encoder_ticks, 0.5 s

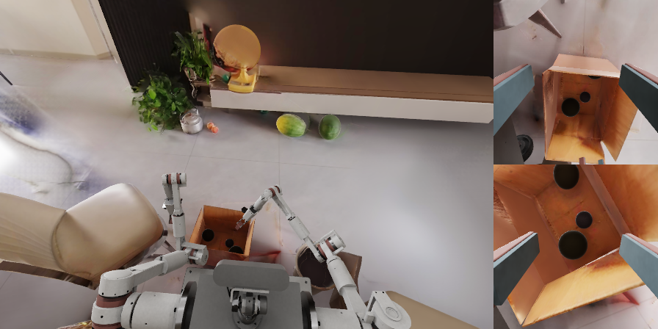R joints 154 -95 -135 -54 59 93 -8, 512 54 285, -6 39 -92, 77 -57 -29, 77. L joints -124 -107 92 -112 26 145 -80, 458 379 412, -1 3 -100, 100 2 0, 78. Camera -102 10 1478, 67 3 -74, 7 -100 3
3803,972,508,1438,2725,3108,1956,77,642,829,3090,773,2347,3694,1135,78

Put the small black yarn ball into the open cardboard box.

3816,1021,560,1366,2727,3174,1929,78,644,827,3093,771,2349,3695,1134,78
